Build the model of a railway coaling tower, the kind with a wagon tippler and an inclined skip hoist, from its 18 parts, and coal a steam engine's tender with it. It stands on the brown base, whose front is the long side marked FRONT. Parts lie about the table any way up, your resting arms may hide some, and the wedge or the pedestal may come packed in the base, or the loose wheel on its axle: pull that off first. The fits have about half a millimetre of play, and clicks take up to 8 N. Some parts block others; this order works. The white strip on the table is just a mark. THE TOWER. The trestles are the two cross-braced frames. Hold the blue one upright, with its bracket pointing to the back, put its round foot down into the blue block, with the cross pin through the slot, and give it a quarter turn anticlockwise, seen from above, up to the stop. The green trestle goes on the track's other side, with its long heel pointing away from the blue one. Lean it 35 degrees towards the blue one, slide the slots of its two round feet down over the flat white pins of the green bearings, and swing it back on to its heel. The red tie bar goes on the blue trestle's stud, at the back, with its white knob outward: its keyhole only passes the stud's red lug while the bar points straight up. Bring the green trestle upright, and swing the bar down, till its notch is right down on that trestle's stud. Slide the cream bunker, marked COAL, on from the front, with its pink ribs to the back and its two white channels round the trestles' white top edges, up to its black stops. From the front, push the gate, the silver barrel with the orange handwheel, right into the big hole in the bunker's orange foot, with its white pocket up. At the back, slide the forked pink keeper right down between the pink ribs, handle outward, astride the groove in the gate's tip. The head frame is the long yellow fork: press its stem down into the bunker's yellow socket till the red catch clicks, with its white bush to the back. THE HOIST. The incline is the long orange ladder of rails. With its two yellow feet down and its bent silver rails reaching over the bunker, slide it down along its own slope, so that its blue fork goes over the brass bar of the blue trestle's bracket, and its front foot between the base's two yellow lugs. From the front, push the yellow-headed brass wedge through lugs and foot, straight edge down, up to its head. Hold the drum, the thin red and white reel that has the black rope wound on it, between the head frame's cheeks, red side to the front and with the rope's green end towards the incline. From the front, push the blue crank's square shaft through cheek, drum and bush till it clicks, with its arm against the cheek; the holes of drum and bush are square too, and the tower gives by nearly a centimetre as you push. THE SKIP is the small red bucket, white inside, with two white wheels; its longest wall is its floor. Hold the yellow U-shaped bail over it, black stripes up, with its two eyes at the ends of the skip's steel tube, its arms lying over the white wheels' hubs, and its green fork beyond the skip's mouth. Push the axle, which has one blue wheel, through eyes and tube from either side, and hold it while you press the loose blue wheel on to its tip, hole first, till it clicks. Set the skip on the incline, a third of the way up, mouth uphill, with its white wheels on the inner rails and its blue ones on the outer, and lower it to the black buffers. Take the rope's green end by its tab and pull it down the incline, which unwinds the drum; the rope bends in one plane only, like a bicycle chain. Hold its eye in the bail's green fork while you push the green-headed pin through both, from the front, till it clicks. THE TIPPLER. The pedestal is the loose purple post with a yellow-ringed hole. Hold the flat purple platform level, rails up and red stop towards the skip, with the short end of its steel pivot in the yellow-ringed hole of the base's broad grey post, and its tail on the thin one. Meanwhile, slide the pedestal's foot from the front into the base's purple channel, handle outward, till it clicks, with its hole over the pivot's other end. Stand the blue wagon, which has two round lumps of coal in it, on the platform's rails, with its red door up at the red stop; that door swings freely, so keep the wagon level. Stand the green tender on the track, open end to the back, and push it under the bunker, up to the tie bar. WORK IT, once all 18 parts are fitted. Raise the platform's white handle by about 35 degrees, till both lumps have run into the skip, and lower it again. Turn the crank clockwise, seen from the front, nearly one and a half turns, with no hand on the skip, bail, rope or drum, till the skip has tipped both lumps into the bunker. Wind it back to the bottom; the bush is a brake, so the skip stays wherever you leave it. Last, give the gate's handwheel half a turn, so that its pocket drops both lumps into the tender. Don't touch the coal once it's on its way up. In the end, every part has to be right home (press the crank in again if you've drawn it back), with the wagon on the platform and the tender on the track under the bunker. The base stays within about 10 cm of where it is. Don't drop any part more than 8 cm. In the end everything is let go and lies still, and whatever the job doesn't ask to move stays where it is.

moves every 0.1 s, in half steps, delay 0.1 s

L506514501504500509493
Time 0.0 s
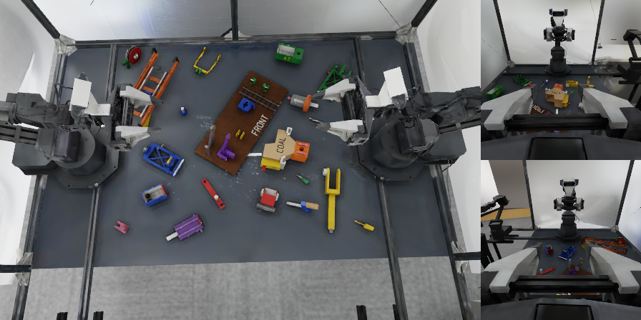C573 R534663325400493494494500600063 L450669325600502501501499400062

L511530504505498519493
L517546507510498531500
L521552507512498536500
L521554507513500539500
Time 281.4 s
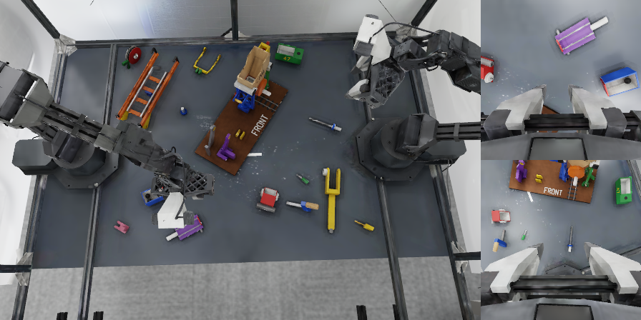C573 R559671347453587517533500594061 L462716290511599487401511500034

hold
hold
hold
hold
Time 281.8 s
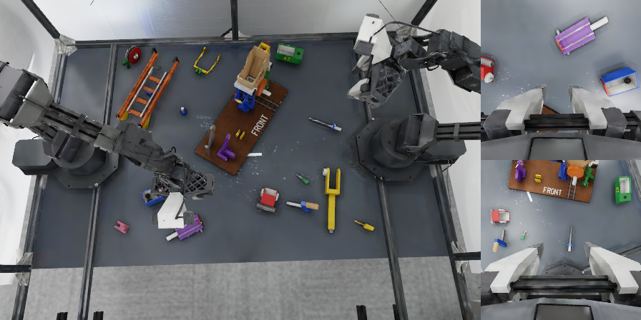C573 R559671347453587517533500594061 L462716290511599487401511500034

L483506481503506504500
L465512464508512507500
L445518451515518511500
L436522446517520510500
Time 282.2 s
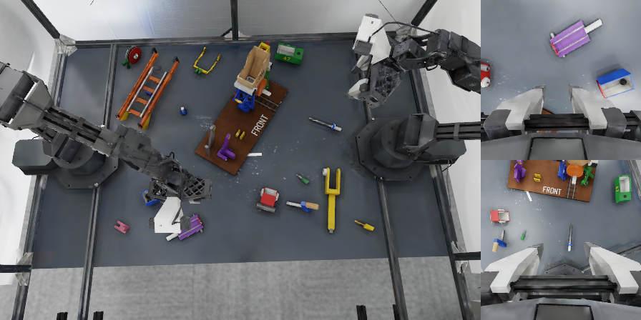C573 R559671347454587517534500594061 L457718285507599490400508505034

L437520449517520510500
L436518455518520508500
L433518460519520506500
L434518466519520506500
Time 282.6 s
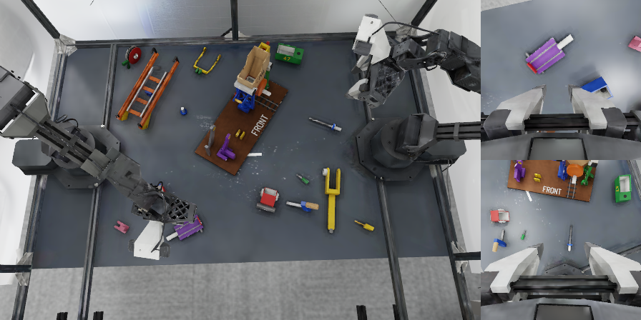C573 R559671347454587517534500594061 L446721276501600500402501517034

L434516466521522503500
L430514470524522502500
L438512475521520500500
L437510478522522498500
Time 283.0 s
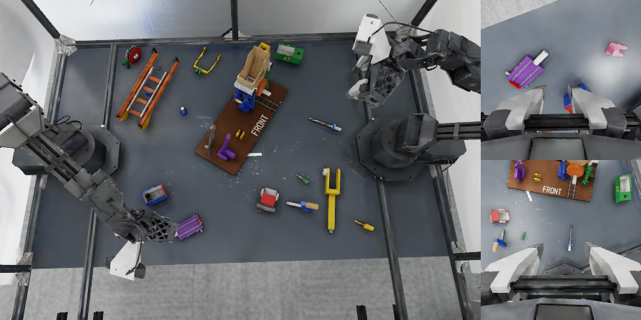C573 R559671347454587517534500594061 L434724270501599512405497530034

L432512483525524496500
L445510488521520496500
L442508486520522493500
L437506490525524489500
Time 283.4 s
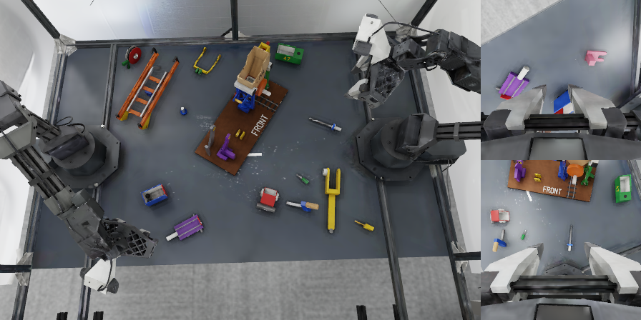C573 R559671347454587517534500594061 L424725267506597524409495540034

L428506490527528485500
L429504492525530484500
L455504498518522489500
L465502501514520487500
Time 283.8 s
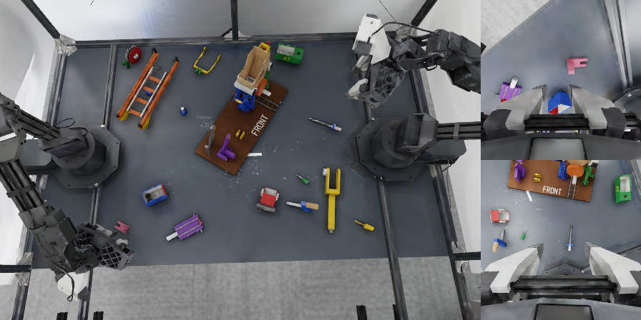C573 R559671347454587517534500594061 L411726264518592534416496554034

L469500503513516484500
L465500501513518484500
L475500500510514490500
L493508508507508492500
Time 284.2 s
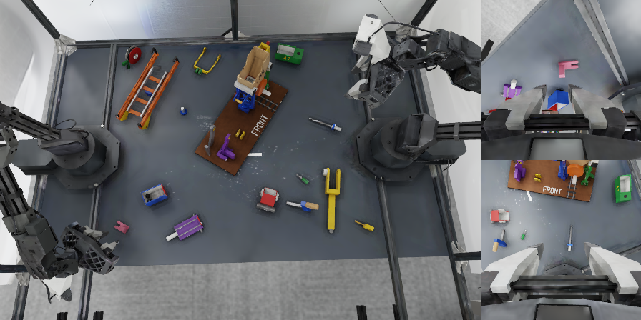C573 R559671347454587517534500594061 L406726263528588537421499562034

L505514512503502495500
L507516513
L506514510502502497500
L508514511
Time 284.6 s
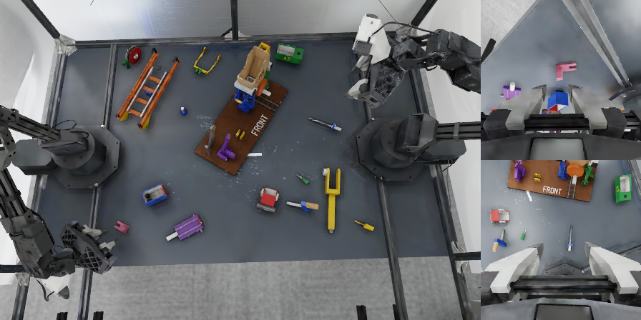C573 R559671347454587517534500594061 L406729265530588538422499563034

L508514511
L508514511
L507508508
L506504506
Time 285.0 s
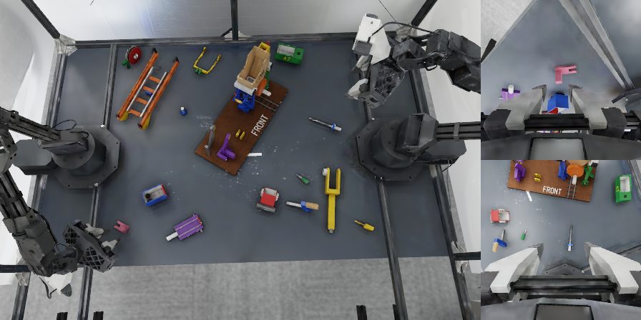C573 R559671347454587517534500594061 L406731265530587538423499563034

L506502506
L506500506
L506500506
L506500506
L504500505
L503500504
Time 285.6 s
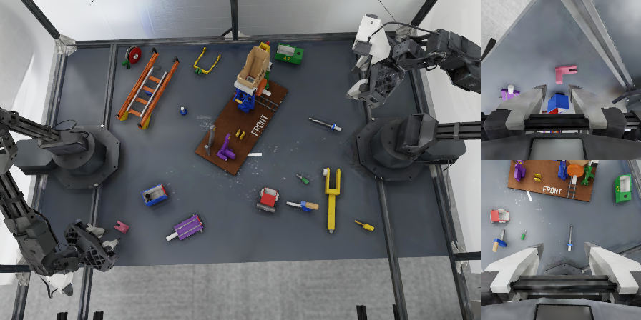C573 R559671347454587517534500594061 L407731266531587538422500563034

hold
hold
L503506504503494499500
L505512507503484499500
L508518511500474500500
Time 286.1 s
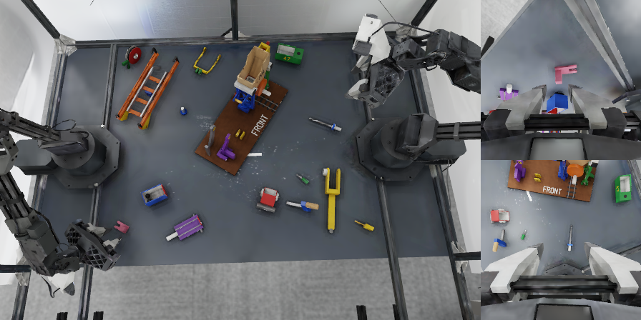C573 R559671347454587517534500594061 L407732267530586541420499560034

L509522509498466499500
L508522507498478499500
L505520503497490501500
L504516497
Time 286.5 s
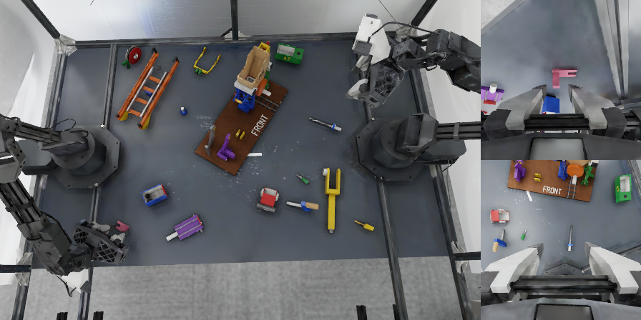C573 R559671347454587517534500594061 L409736270524586545412499548034

L501514503
L502512505
L503514506
L503514506
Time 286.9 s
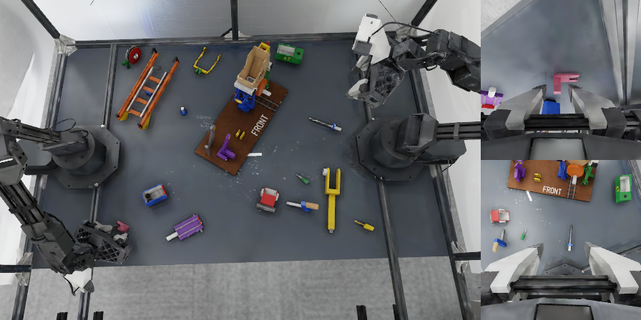C573 R559671347454587517534500594061 L409739270524586544412499548034

L502510508
L501506503
hold
hold
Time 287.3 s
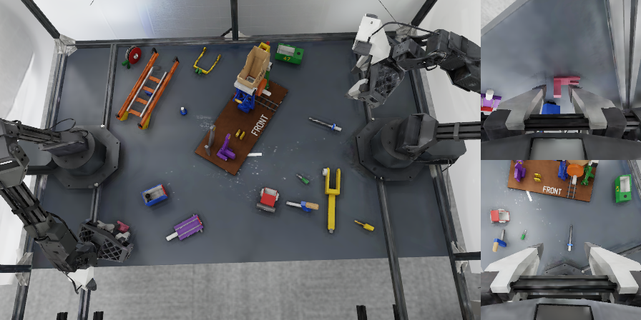C573 R559671347454587517534500594061 L410740271524586544412500548034

hold
L500500500500500500466
L500500500500500500466
L500500500500500500481
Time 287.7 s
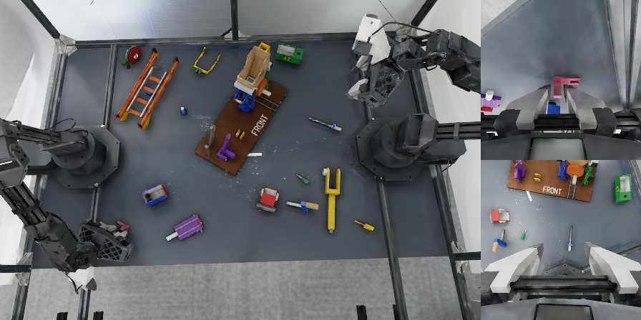C573 R559671347454587517534500594061 L409740271524586544412500548010

L500500500500500500490
L500500500500500500490
L500500500500500500490
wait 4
L500474500
L500448500
L516416493494498499490
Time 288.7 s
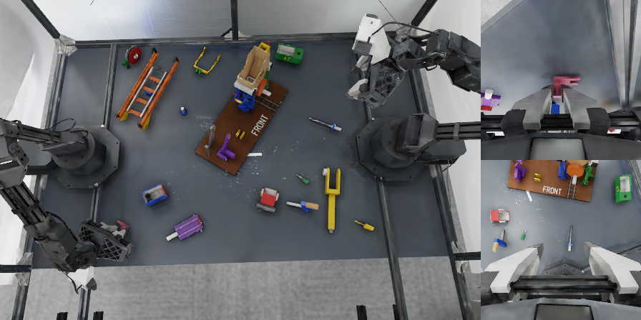C573 R559671347454587517534500594061 L409737272523586546412499547010

L530396483486496497490
L558424475477492492490
L574460475472490489490
L585482474470490488490
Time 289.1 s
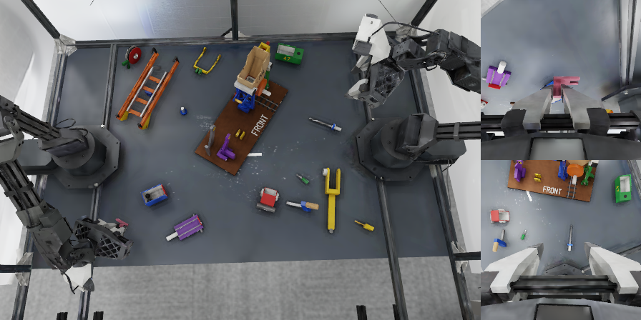C573 R559671347454587517534500594061 L417726271524588540410505543010

L590484475471492486490
L591484477470492483490
L591482480470494483490
L566482480477496487490
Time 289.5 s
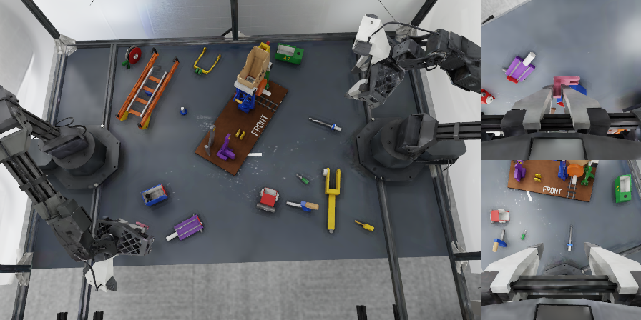C573 R559671347454587517534500594061 L431726270528592529408518535010

L568478485477496487490
L576478487477496485490
L589476492474494481490
L571476492479496484490
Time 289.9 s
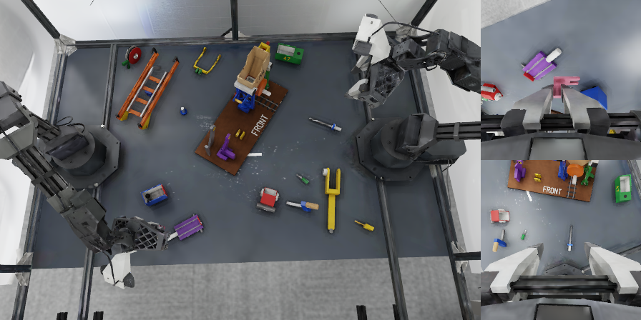C573 R559671347454587517534500594061 L443726271534592520408527529010

L571474496481496485490
L577470497478496481490
L589468504477494480490
L570470502482496483490
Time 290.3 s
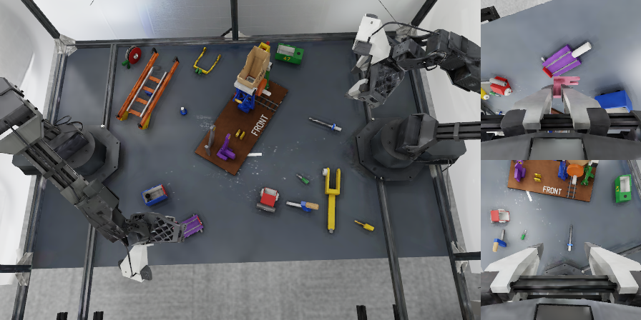C573 R559671347454587517534500594061 L454725273540591513410536522010

L569468504483498481490
L576466508481498480490
L586462514480496478490
L569464511483496481490
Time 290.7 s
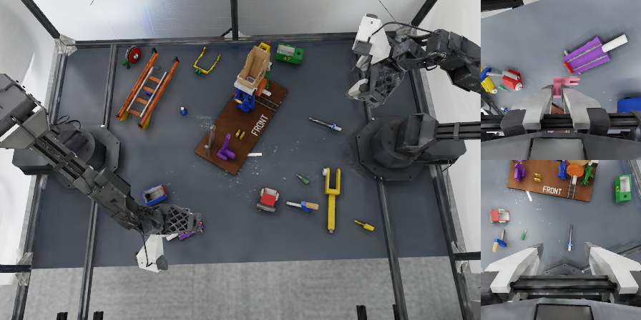C573 R559671347454587517534500594061 L465722277547588507412545516010

L566464514486498481490
L571462517485498478490
L581458527483496477490
L564462520486496481490
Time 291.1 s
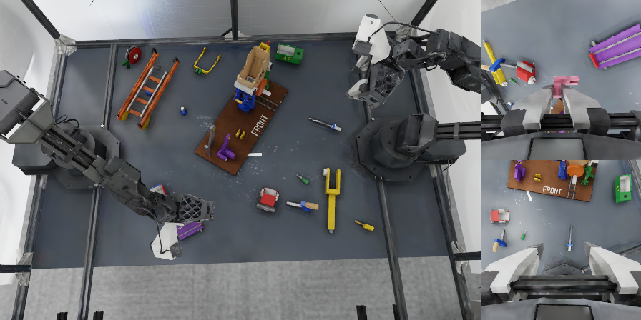C573 R559671347454587517534500594061 L475720282555584503417554511010

L562460521486498481490
L566458525487498479490
L574452535486496476490
L560458529488498480490
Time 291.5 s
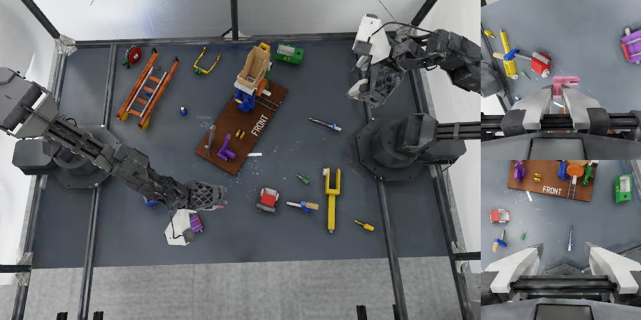C573 R559671347454587517534500594061 L484716289562579499422562505010

L554460530488498480490
L558456535489498478490
L564452545489496475490
L551458535490496481490
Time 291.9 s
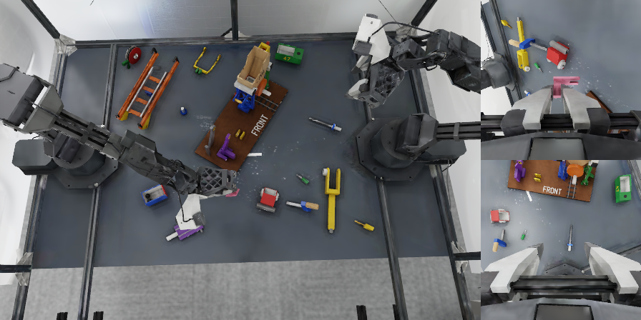C573 R559671347454587517534500594061 L492712297569572497428569500010

L548456536491498479490
L550454542492500477490
L555448554491498475490
L545456543493498480490
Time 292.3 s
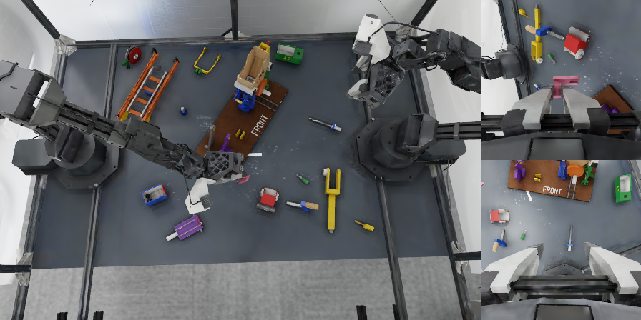C573 R559671347454587517534500594061 L499708306576565496435576496010

L540456543495500481490
L541450546494500478490
L545444559493498476490
L537454548493496480490
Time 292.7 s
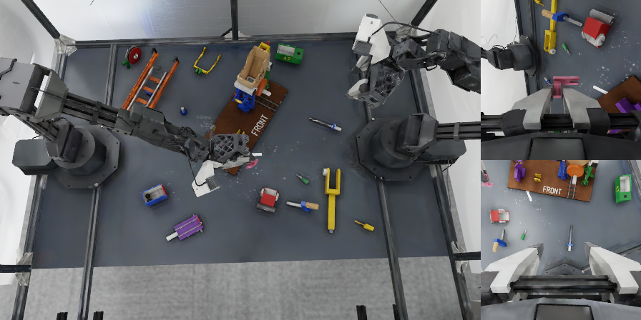C573 R559671347454587517534500594061 L504704315581558495442581494010

L532452550494498478490
L531448552496498475490
L533440564495496472490
L526450551491494479490
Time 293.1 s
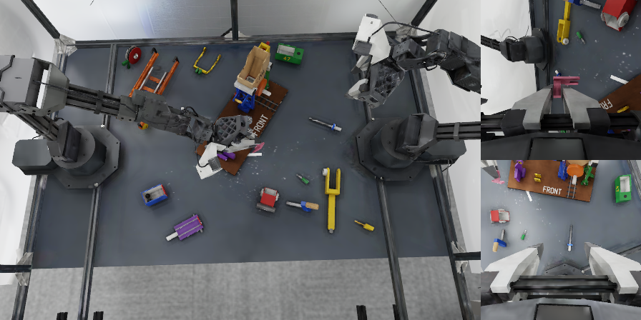C573 R559671347454587517534500594061 L507700324585552495448585495010

L521450553493496480490
L522446556497500477490
L521440569497498473490
L517448555498498478490
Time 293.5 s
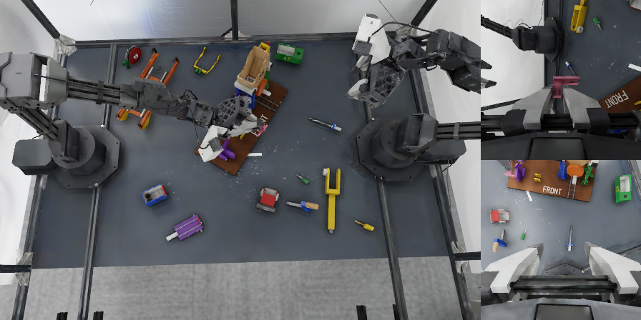C573 R559671347454587517534500594061 L509695336591542496458590491010

L513448555498498478490
L509446558501502478490
L509438569500500475490
L507446557500498479490
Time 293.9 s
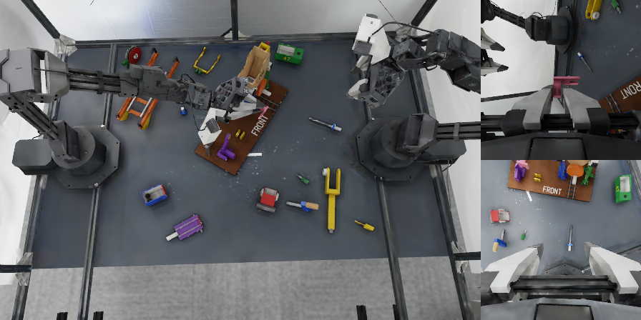C573 R559671347454587517534500594061 L508690347594534497466594492010

L503448557500500479490
L498444556501502478490
L493440570502500476490
L497448558502498480490
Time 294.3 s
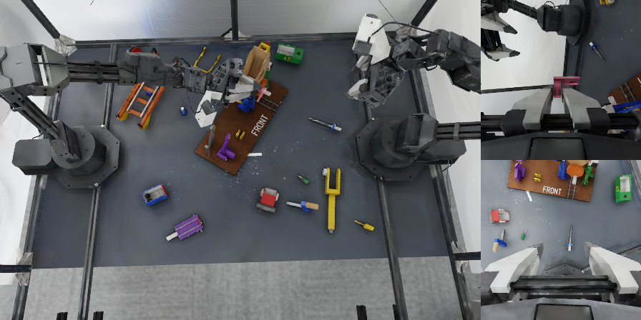C573 R559671347454587517534500594061 L507685357597526498474596492010

L491450557501500482490
L487448557503502479490
L481446567504502477490
L487452557504500481490
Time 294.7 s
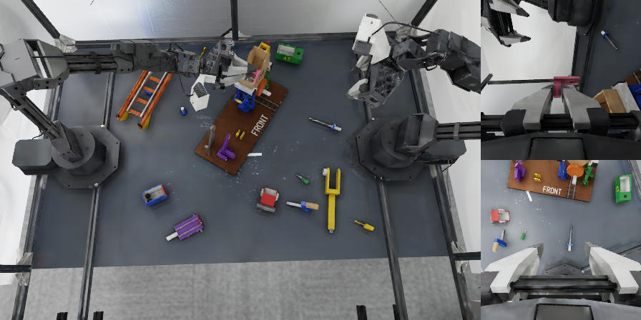C573 R559671347454587517534500594061 L503681368598518498482598493010

L480460556505502482490
L475464557506502481490
L467466567507504479490
L476470555505500482490
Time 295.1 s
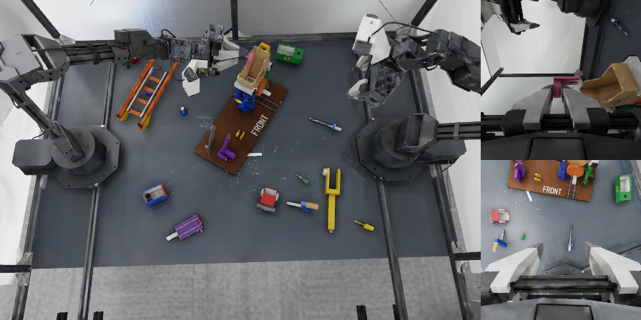C573 R559671347454587517534500594061 L497679378599511497489599496010

L477492545504502484490
L481516538504504484490
L476534544504504484490
L479520537502500488490
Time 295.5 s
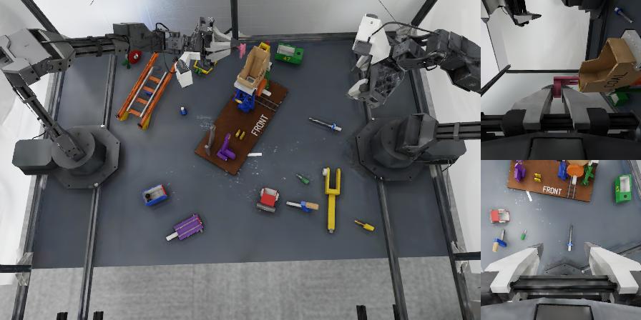C573 R559671347454587517534500594061 L493683385600505495495600500010

L488532521499498490490
L498546503499500493490
L499566497498500495490
L500542500498500492490
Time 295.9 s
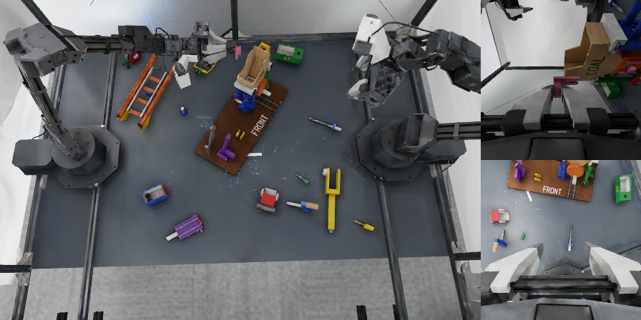C573 R559671347454587517534500594061 L491694388600504496496600501010

L504536497499498493490
L506534497498496495490
L508534493
L508528491
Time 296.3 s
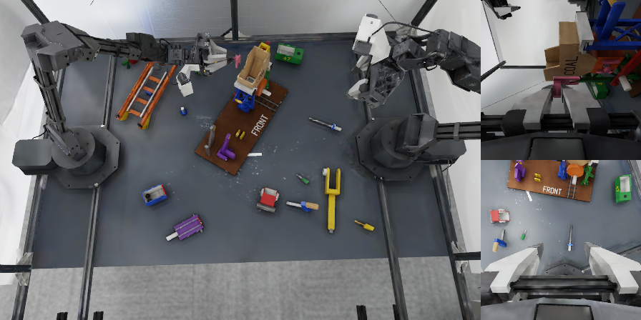C573 R559671347454587517534500594061 L491703388600503497497600500010

L510520487
L508514491501500494490
L507504492
L513494489
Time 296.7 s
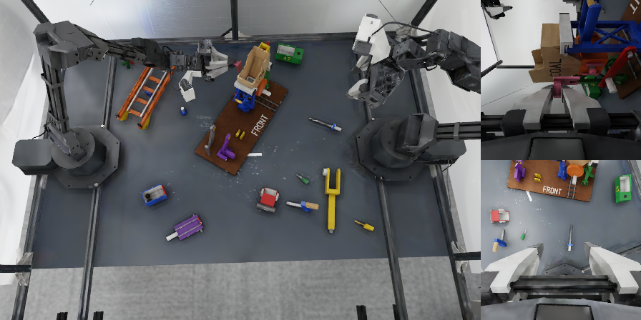C573 R559671347454587517534500594061 L491708388600502498498600501010

L517490486
L519490486
L521490487
L522488489
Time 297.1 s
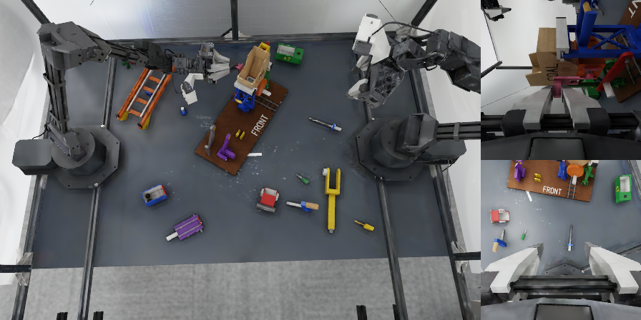C573 R559671347454587517534500594061 L493709386600503497497600500010

L518486492
L515484494
L512482500
L511480501
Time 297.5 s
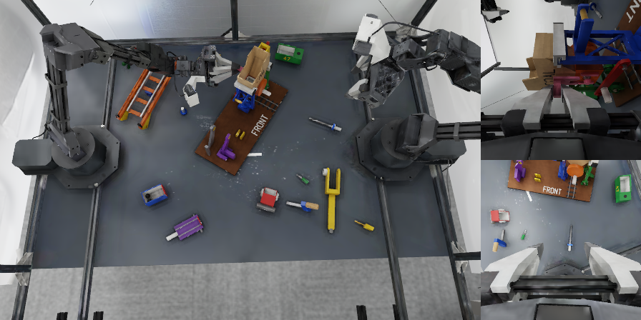C573 R559671347454587517534500594061 L494709385600503497497600499010

L511480501
L509484500
L505488498
L503490499
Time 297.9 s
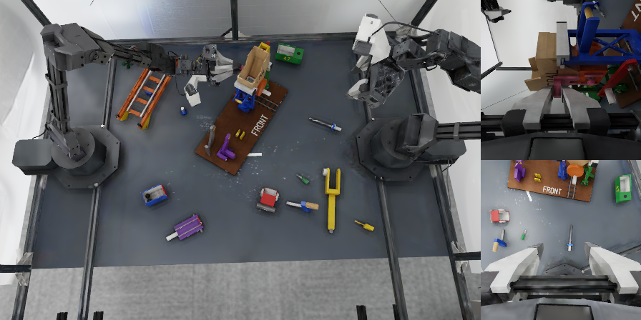C573 R559671347454587517534500594061 L495708385600501498499600500010

L503492499
L501494498
L500494500
L500494500
L499496502
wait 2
R484492512501504494500
R466484524503508486500
R446482534506512478500
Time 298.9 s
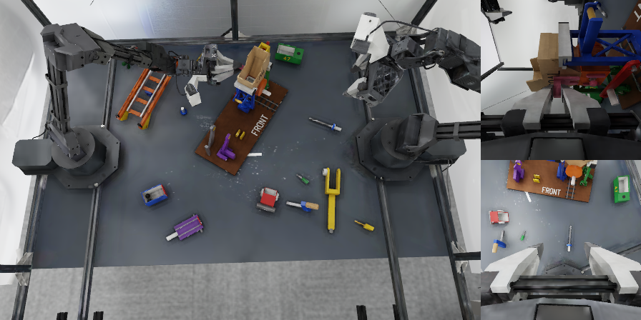C573 R557670349457588518536498593061 L495707385600501497499600500010

R436482537508514477500
R437482536508514477500
R434486532512514479500
R431488530513516480500
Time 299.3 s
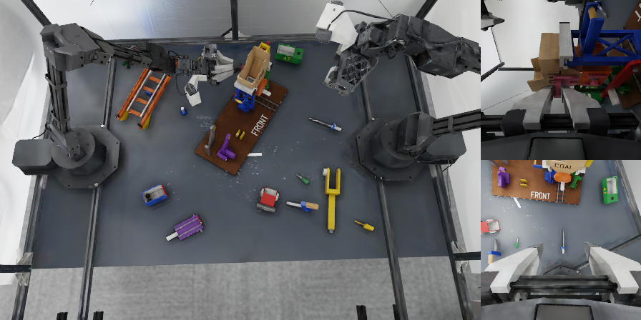C573 R545668355472593525543489589061 L495707385600500497500600500010

R427492528514514483500
R427496523516514484500
R426498523516516484500
R426500518517514486500
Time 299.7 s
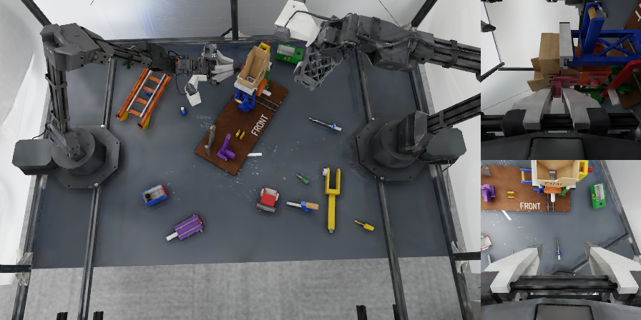C573 R531668359486593535549476584061 L495707385600500497500600500010

R426504514518514487500
R426508509519514490500
R427508507521514491500
R432512503522514494500
